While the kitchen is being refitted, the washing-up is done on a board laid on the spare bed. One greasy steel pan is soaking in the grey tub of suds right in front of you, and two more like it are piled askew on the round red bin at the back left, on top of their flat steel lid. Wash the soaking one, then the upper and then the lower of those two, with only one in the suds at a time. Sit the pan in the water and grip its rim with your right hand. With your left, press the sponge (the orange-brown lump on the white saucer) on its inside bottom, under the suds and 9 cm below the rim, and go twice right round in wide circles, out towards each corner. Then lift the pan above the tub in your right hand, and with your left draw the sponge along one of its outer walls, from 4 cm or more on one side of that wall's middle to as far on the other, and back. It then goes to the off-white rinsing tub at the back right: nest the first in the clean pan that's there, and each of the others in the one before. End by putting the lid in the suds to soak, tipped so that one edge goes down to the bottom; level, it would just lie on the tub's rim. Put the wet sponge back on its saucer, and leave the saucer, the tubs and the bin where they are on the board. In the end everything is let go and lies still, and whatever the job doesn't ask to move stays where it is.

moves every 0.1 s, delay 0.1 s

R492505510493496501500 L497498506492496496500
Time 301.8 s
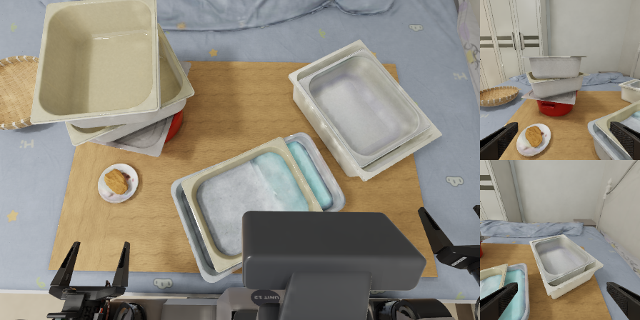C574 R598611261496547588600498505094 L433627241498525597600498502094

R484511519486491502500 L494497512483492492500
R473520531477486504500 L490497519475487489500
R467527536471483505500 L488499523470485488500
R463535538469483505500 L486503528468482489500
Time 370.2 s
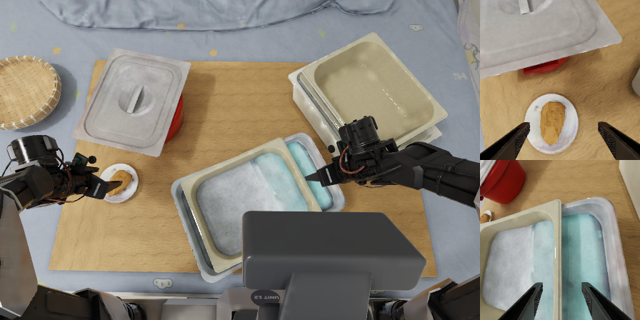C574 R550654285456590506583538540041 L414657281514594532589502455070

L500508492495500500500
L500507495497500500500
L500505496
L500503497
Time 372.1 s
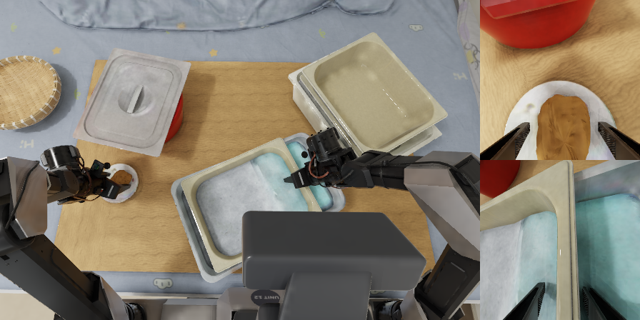C574 R538672286455589506583539541036 L408684284513595529589501455070

R502502498500501500464 L500506498499499499460
R501502499500501500479 L500501500500499500471
R501501498499500500486 L500500501500500500484
R501501498499500500486 L500500501500500500484
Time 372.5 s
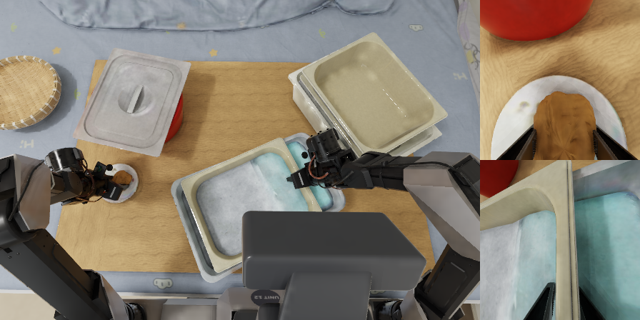C574 R539672286456590507583538540016 L408686283514595528589500455045

R500501499500500500486 L500500501500500500484
L500486501
L501473500
L503459500
L505450501504500502490
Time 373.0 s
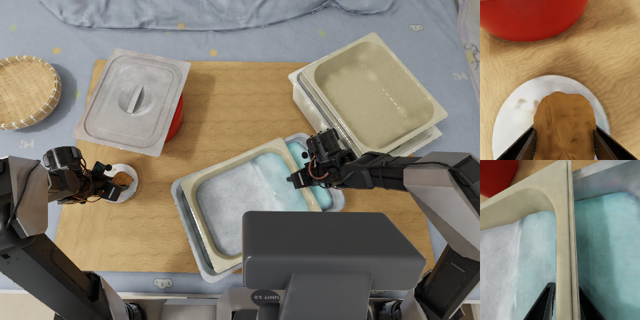C574 R539672286456589507583538540016 L409682281515596525589497455045

L516442498504501502490
L526438495504502501490
L544453499504505501490
L557471501505508501490
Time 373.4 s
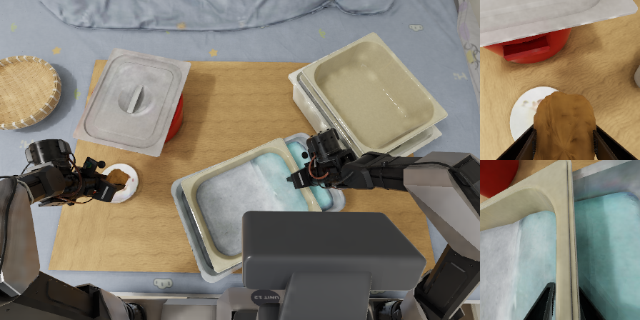C574 R539672286456589507583538540016 L417663279515596526589498455045

L568486500504511499490
L569493498502510498490
L570494499502511498490
L570496499502511498490
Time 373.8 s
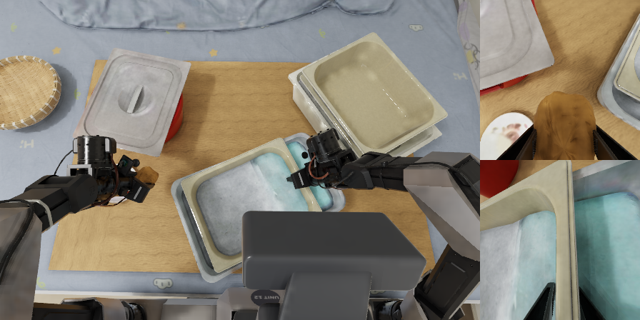C574 R539672286456589507583538540016 L441659280517595526584499446045

L570496499502511498490
L570497500502511498490
L570499499501511498490
L570500499501511498490
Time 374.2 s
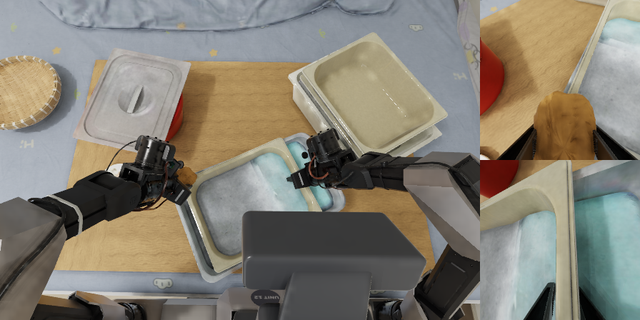C574 R539672286456589507583538540016 L468657280522594527577500437045

L570500498500510499490
L570501498500510499490
L559502498500509499490
L548503498500507500490
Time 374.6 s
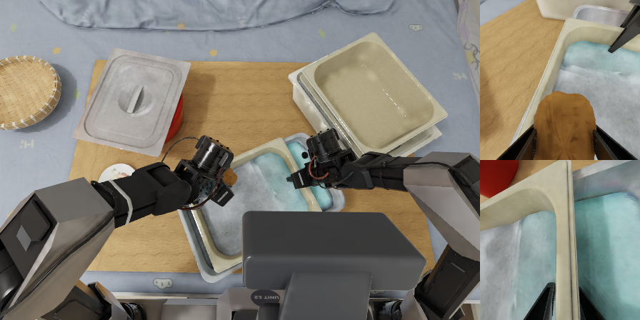C574 R539672286456589507583538540016 L494656280528593525569499428045

L526503498499503500490
L511502499
hold
hold
